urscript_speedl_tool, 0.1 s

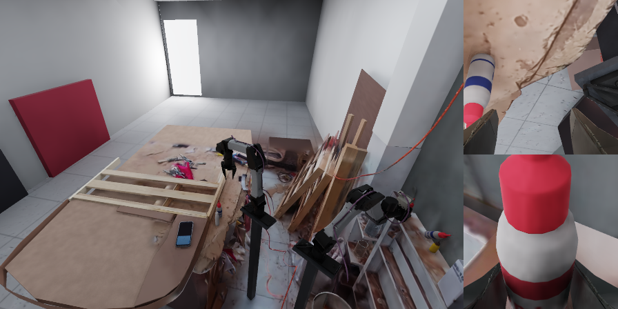R 1001 903 887, 97 2 26, 26 -1 -97, 37. L -18 864 1175, 1 100 -1, 99 0 14, 44. Camera 1064, 0 50 86, 100 0 0

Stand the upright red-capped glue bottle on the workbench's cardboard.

speedl(in_tool([0.084, -0.065, -0.215, 0.22, -0.05, -0.01]), a=5) # right
rq_move(255) # right
speedl(in_tool([0.000, 0.000, 0.000, 0.00, 0.00, 0.00]), a=5) # left
rq_move(127) # left
